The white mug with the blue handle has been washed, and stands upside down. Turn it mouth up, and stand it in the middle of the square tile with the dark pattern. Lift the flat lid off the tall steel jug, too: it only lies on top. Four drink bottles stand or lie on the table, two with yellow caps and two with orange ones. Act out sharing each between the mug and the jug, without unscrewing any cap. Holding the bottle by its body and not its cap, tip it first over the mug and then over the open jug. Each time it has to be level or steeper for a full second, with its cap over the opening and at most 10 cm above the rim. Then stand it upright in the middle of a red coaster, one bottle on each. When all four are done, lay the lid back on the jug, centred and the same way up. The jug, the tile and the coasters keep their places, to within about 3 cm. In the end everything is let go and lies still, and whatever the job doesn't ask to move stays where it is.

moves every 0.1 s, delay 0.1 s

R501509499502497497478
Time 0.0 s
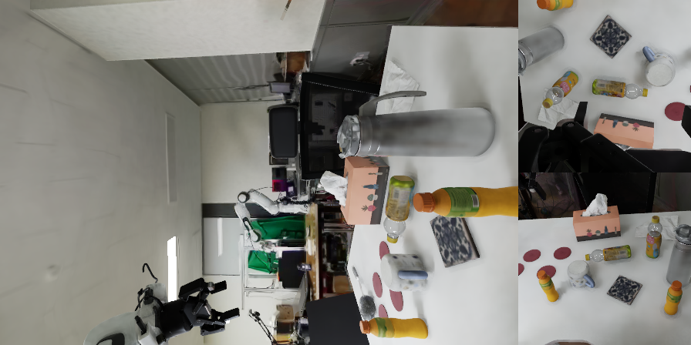C683 R665473262495595470568526568084e600403381

R501518497504494494478
R503529495507488489480
R505536494509483485495
R508541494510480483500
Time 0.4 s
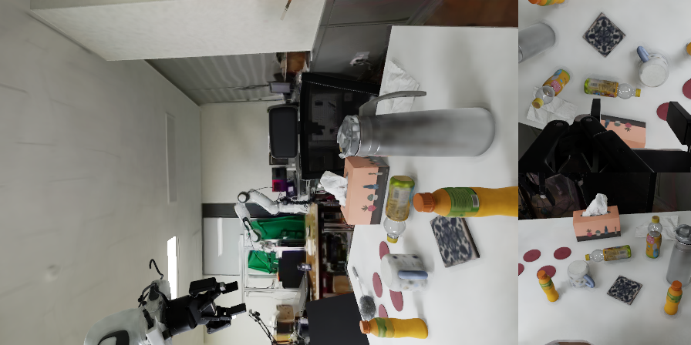C683 R664478261502596473565519574062e598403379

R509544495511479483500
R512545495510480485500
R513546494509480486500
R513538494507484489500
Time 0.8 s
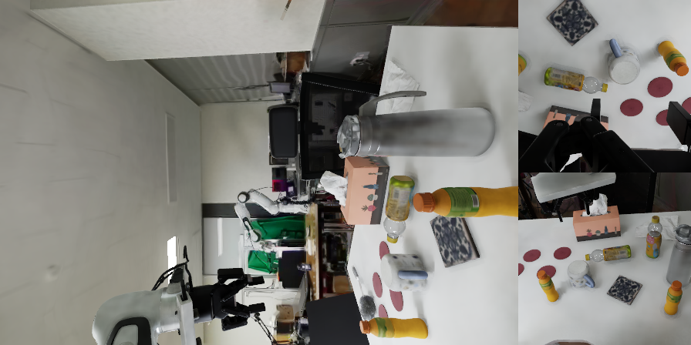C683 R665492260522597487550500587062e595401370

R512538493505486491500
R513539493504486492500
R513542492504486492500
R512545492503486494500
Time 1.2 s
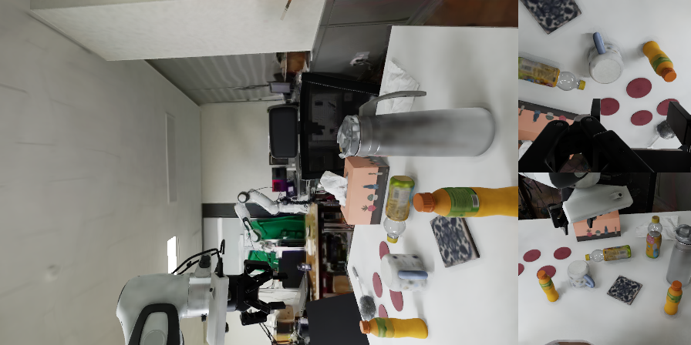C683 R667504258532595498535490593062e597399359

R511547490502487495500
R512547489501488496500
R510535489500491498500
R509535487499492499500
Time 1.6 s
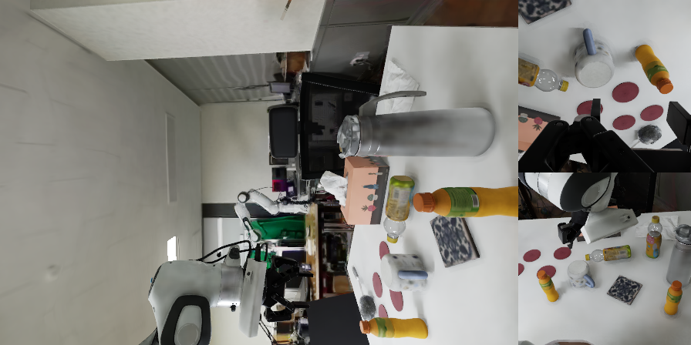C683 R670518258538592505522485596062e604398348

R510536486498492499500
R511541486497491498500
R508535487497493500500
R506538486497494501500
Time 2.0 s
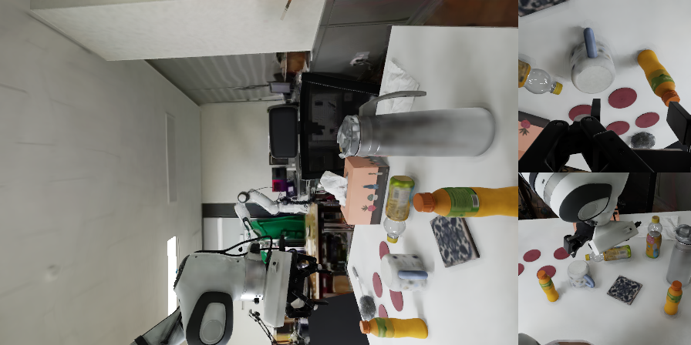C683 R672529256540591508513485598062e615398339

R508540486496494501500
R508544486495494501500
R506536487495495502500
R507539488495496502500
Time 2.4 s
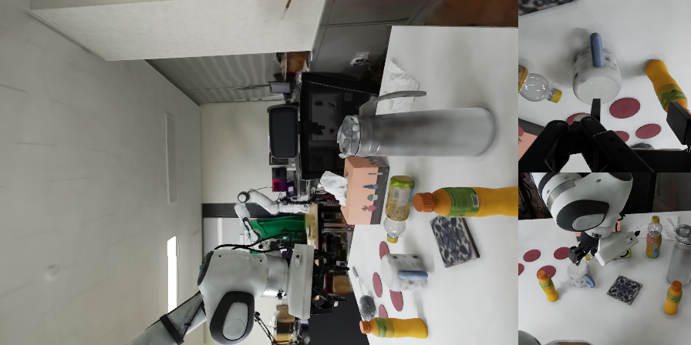C683 R673541255540591508508488599062e629401332

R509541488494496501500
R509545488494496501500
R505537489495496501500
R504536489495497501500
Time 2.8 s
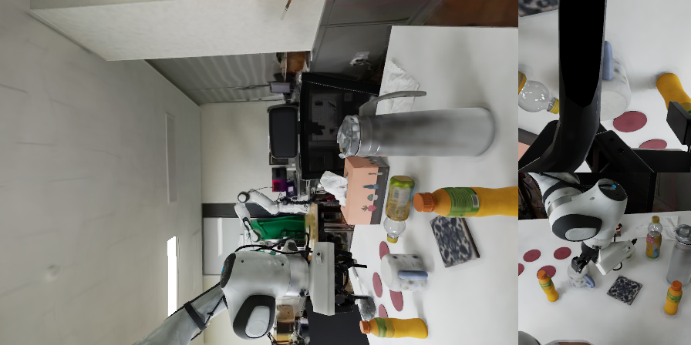C683 R676553253538592505504493600062e642406327

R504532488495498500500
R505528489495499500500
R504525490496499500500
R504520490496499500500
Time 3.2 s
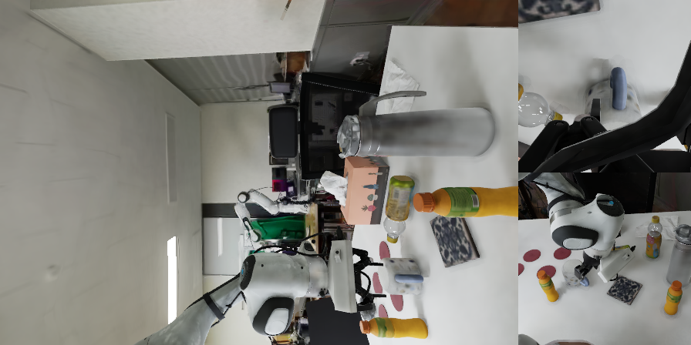C683 R676563252537593503502496600062e651412322

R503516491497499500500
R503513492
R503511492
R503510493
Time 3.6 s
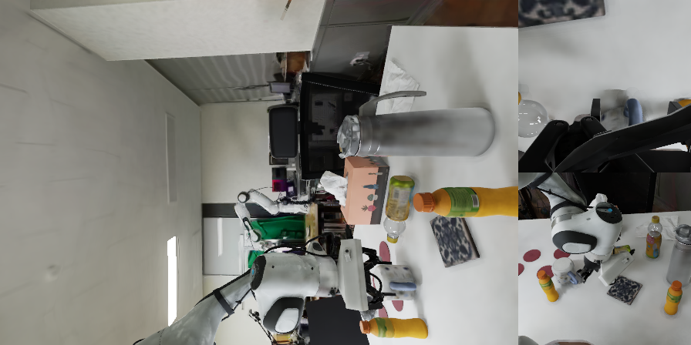C683 R677568251536593502501497600062e654415319

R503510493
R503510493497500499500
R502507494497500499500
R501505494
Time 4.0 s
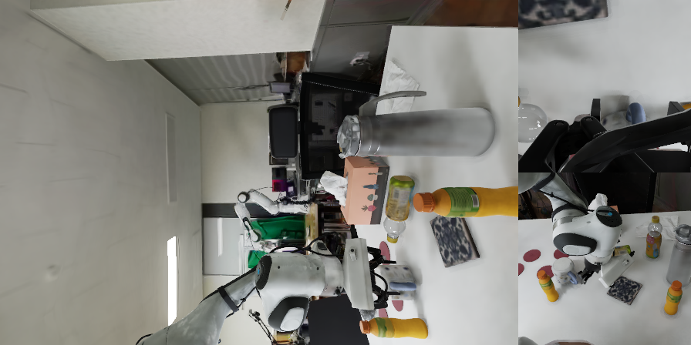C683 R678571251536593502501498600062e656417318

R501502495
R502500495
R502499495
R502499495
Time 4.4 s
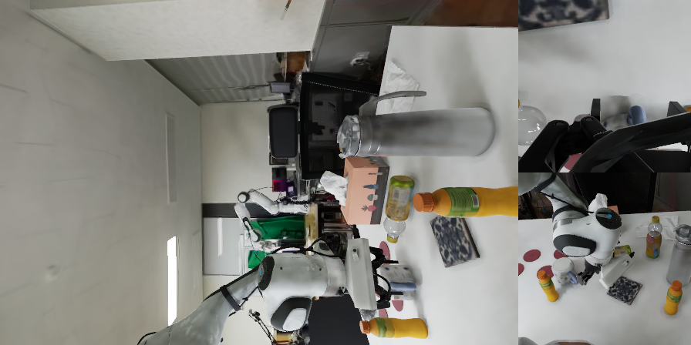C683 R677572251536593501501499600062e657418317

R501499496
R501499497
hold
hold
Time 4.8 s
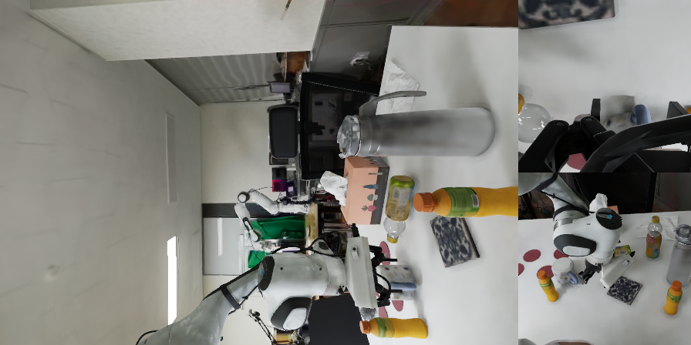C683 R678572249537593500501500600062e657418317

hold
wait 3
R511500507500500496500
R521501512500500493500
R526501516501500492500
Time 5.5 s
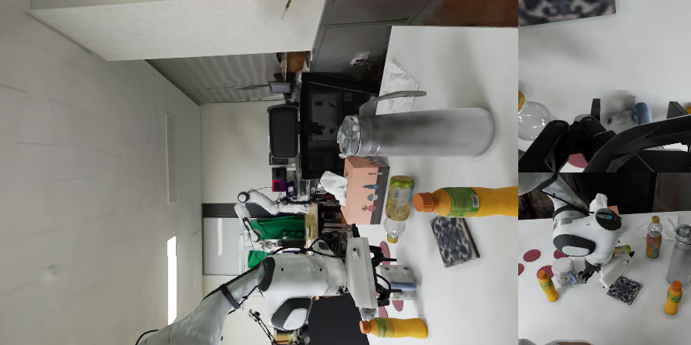C683 R679572249538593499501500600062e657418316

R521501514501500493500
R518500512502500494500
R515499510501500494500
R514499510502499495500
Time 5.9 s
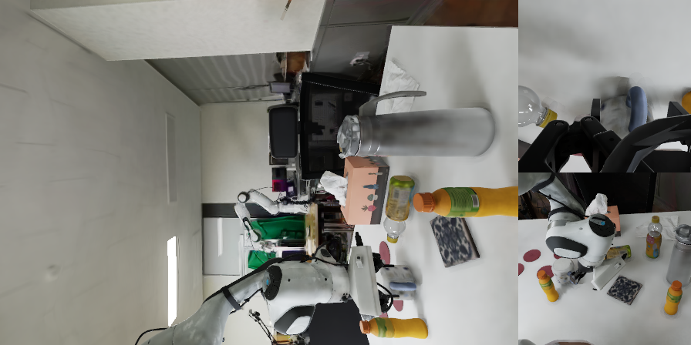C683 R686573253544590498502501600062e657419317

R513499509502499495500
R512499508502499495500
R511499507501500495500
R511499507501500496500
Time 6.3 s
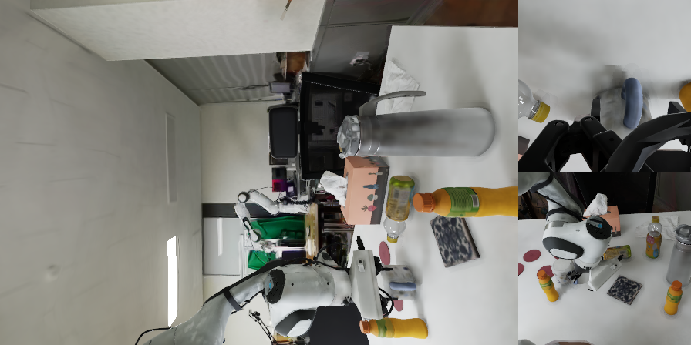C683 R690573255546589498502501600062e658419317

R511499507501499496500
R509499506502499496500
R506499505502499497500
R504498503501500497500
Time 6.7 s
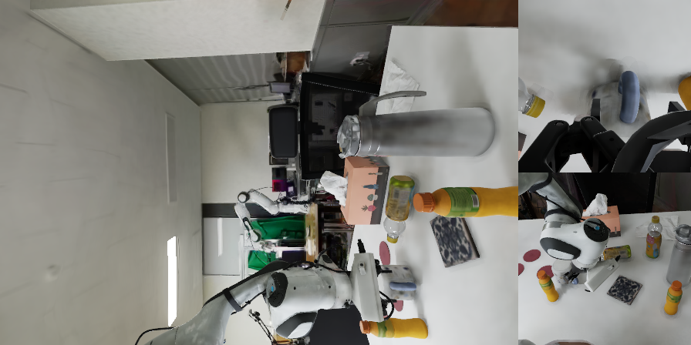C683 R692573256548588498502501600062e658419317

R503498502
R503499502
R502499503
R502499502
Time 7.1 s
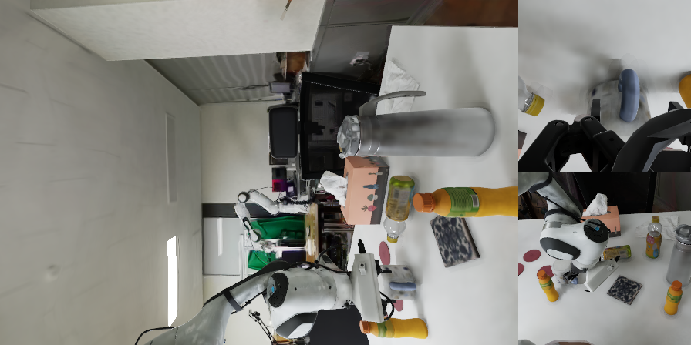C683 R693573256549587498502501600062e658419317

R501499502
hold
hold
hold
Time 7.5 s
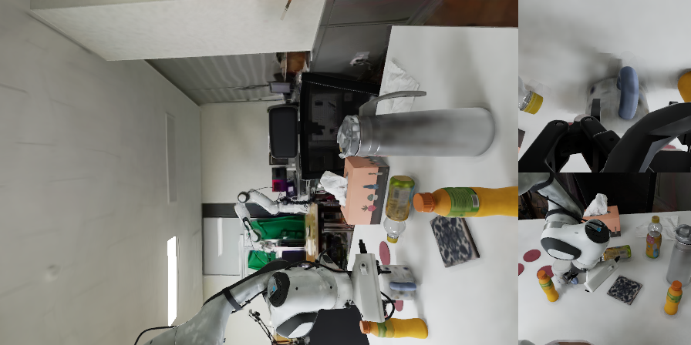C683 R693573257550587499502500600062e658419317

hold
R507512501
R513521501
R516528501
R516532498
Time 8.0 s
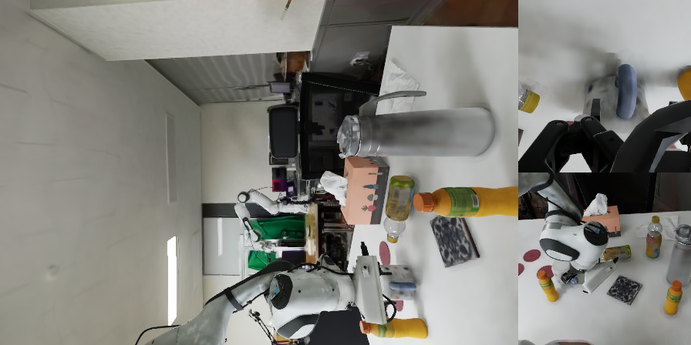C683 R695574258551586499502500600062e659420317

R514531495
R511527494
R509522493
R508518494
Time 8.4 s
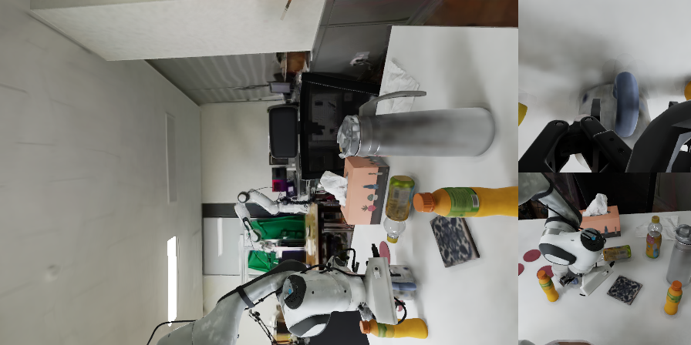C683 R699581258551586499502500600062e663425314

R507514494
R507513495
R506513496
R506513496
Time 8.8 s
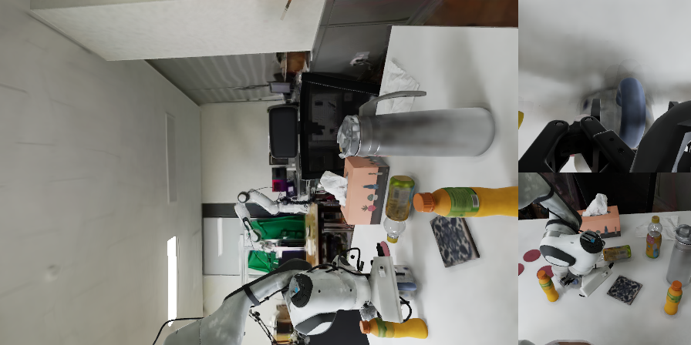C683 R701585258551586499502500600062e666428313

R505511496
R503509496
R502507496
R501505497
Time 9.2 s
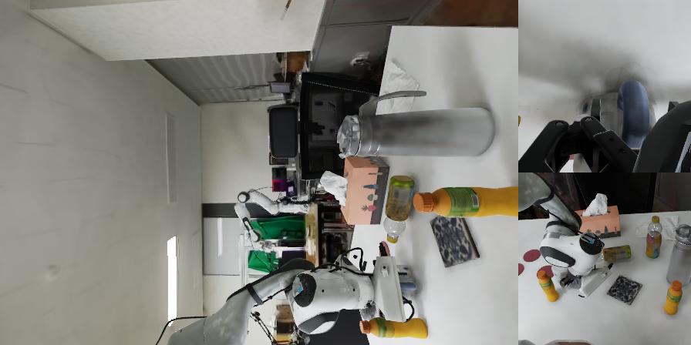C683 R702587258551586499502500600062e667430312

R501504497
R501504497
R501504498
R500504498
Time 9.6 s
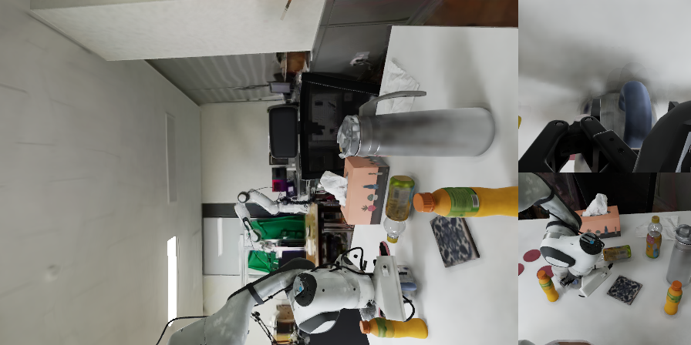C683 R702587257551586499502500600062e667431312

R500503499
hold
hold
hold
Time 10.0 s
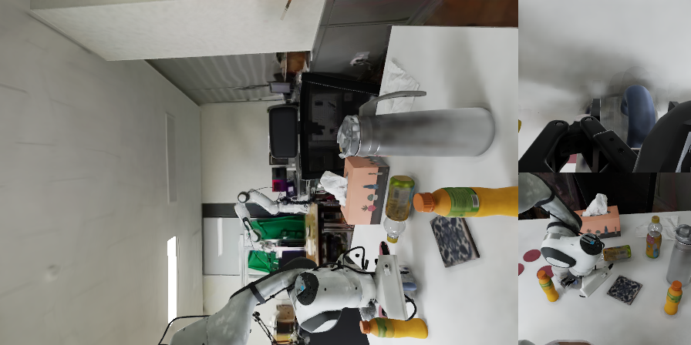C683 R702588257550587499501500600062e668432312

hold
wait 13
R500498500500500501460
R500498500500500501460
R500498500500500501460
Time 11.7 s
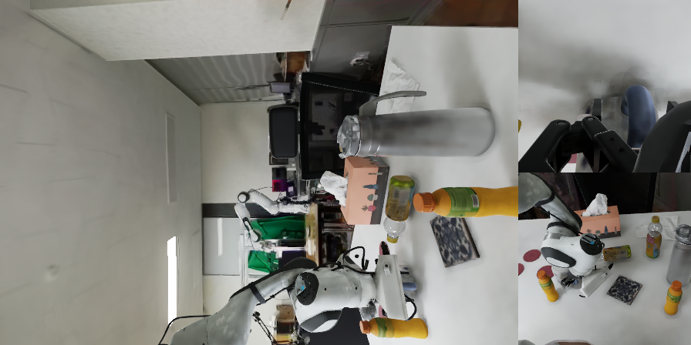C683 R702588257550587499501500600053e668432312

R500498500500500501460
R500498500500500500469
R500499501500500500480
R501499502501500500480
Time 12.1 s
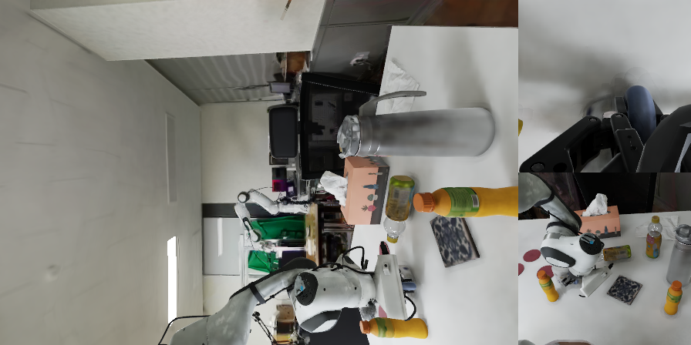C683 R702588257550587499502501600020e668432312

R500499501501500500480
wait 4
R499488500
R498477499502499501490
R496465497504497507490
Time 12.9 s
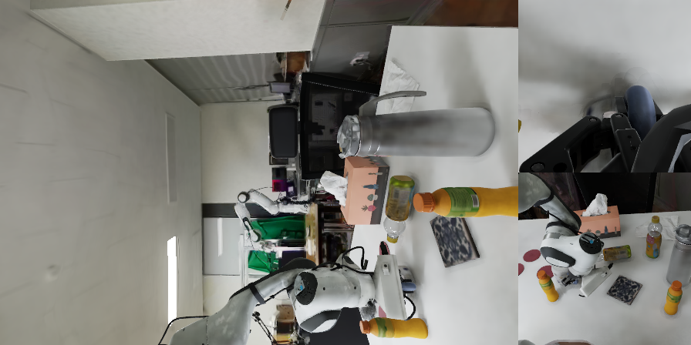C683 R702588257549587499501500600020e668431312

R494456495507495513490
R494456495507496518490
R496460497506496521490
R496468501504497523490
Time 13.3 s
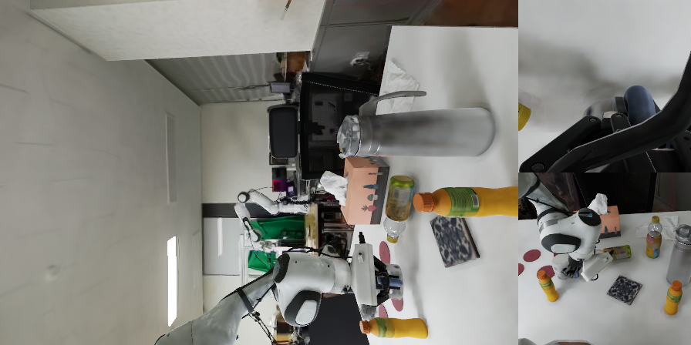C683 R700578254536593510497491600020e665425316

R496475503503497524490
R496480503502497525490
R497481499500497525490
R499482495498496525490
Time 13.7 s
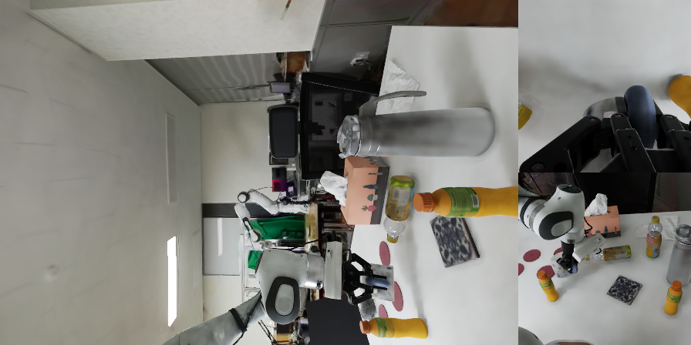C683 R698570255510599513496487599020e666422324

R500483493497496525490
R501486490496496526490
R501489488495495527490
R502491486493494528490
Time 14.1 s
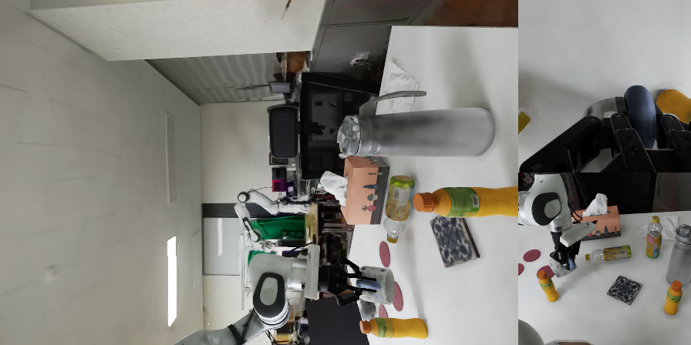C683 R697563257488599512496487599020e669422331

R503492484492494529490
R504493484492493529490
R505492483491492529490
R506492482491491529490
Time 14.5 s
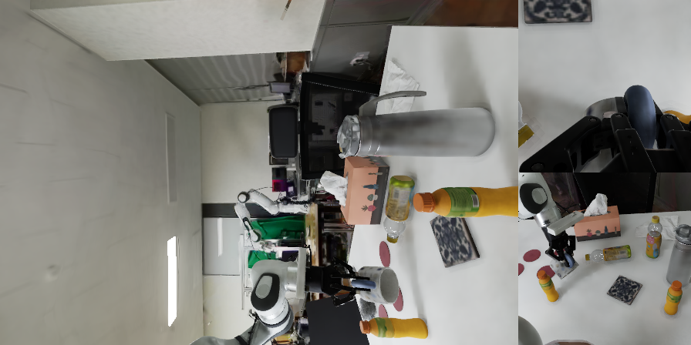C683 R697559256460591506494491599020e678428336

R507491481491491529490
R507492480491491529490
R508494478490490529490
R508501478490489529490
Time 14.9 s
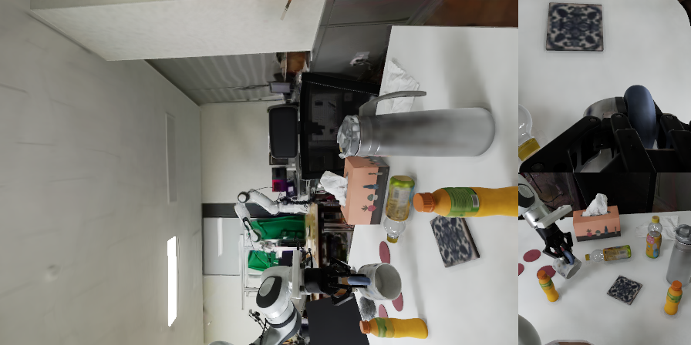C683 R698557253437578496488495599020e685438339

R508507479490489529490
R507515483492490525490
R507519486493491521490
R506520489495492517490
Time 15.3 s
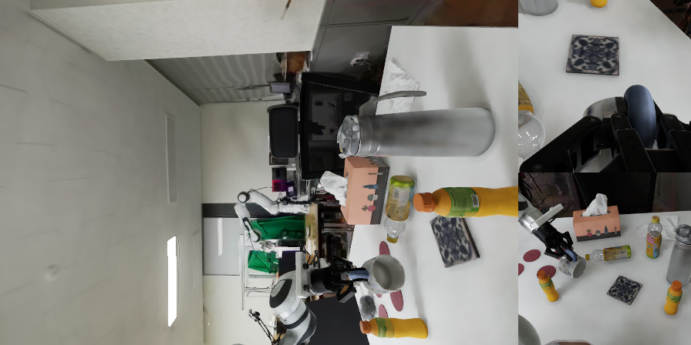C683 R698558249422561485481499598020e691452340

R505516492496495512490
R504512495498497508490
R504509496499498506490
R503508497500498505490
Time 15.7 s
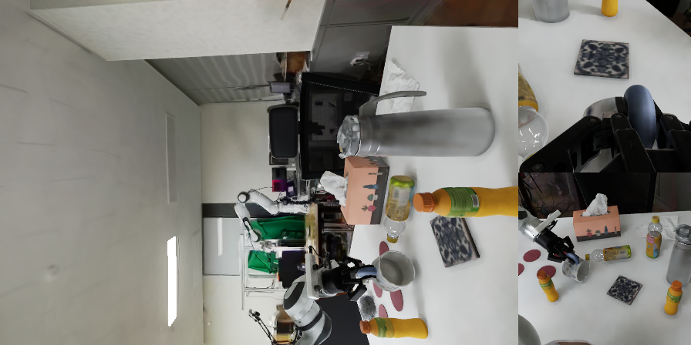C683 R699564247418553480476500597020e694461340

R503509498500499504490
R502511498500499504490
R501510498500499504490
R501508498500499504490
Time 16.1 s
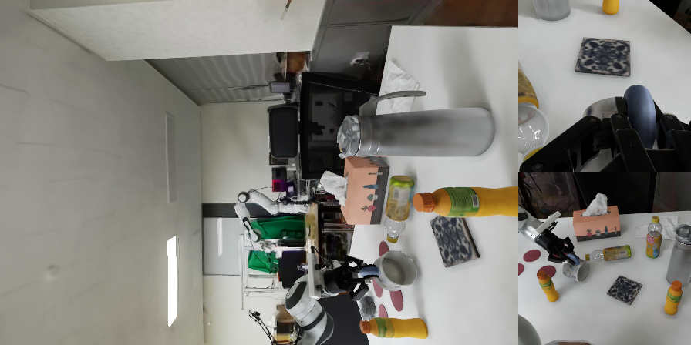C683 R699565247418553480476500597020e694463339

R501506498500499504490
R502505499500499504490
R502504499500499504490
R502504500500499504490
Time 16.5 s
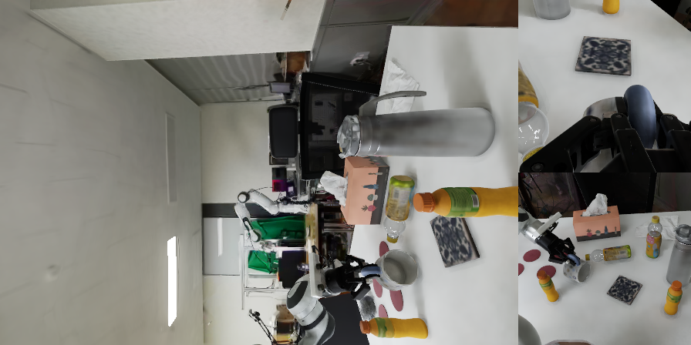C683 R699566247417553480476500597020e695464339

R501504499500498504490
R501503498499499503490
R500502498
hold
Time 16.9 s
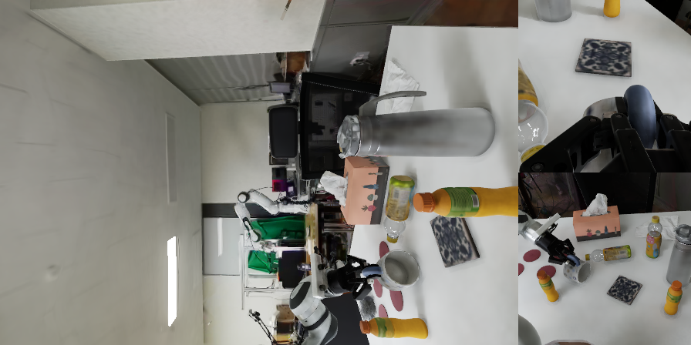C683 R700567247416550479475500597020e695466339

hold
hold
hold
hold
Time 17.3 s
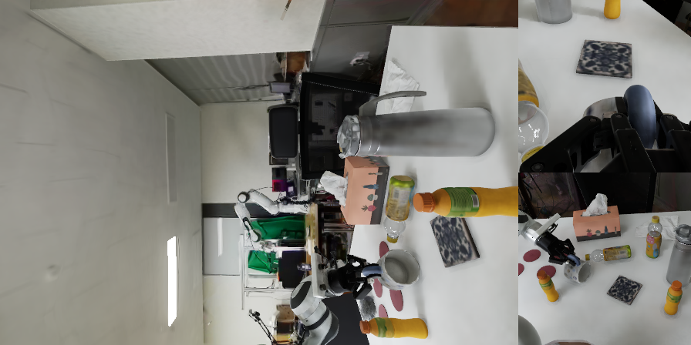C683 R700567247415549479476500597020e695467338

hold
hold
R501500501500499499514
R501500501500499499514
R501500501500499499514
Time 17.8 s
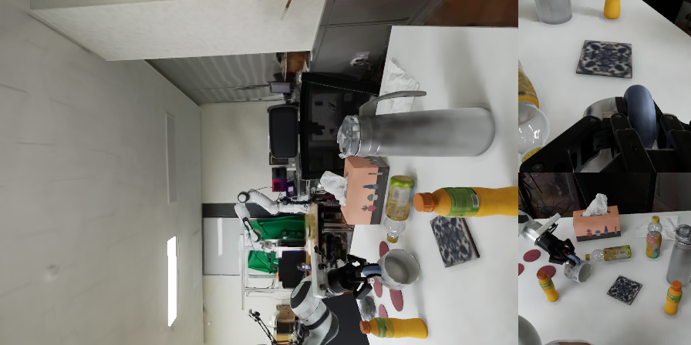C683 R699567246415549479476500597024e695467338

R500500501501499499506
R500500502
R499500503
R499500503
